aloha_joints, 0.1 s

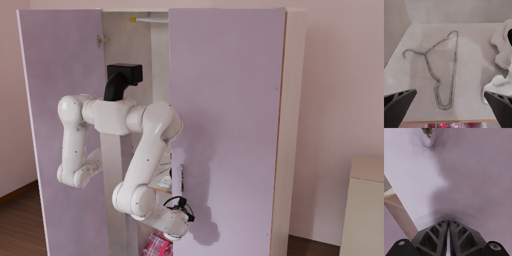R joints -135 -91 95 -96 13 -19 34, 249 -121 83, 88 41 -22, 34 -89 -30, 0. L joints 96 -83 -99 -97 -2 32 -9, 501 285 142, 85 0 -53, -1 -100 0, 77. Camera -1102 -877 944, 85 44 -29, 46 -89 0
[1.684, -1.449, -1.733, -1.690, -0.043, 0.557, -0.159, 0.98, -2.356, -1.585, 1.650, -1.672, 0.220, -0.335, 0.589, 0.00]

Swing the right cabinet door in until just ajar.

[1.684, -1.449, -1.733, -1.690, -0.043, 0.557, -0.159, 0.99, -2.245, -1.619, 1.596, -1.641, 0.113, -0.313, 0.516, 0.00]
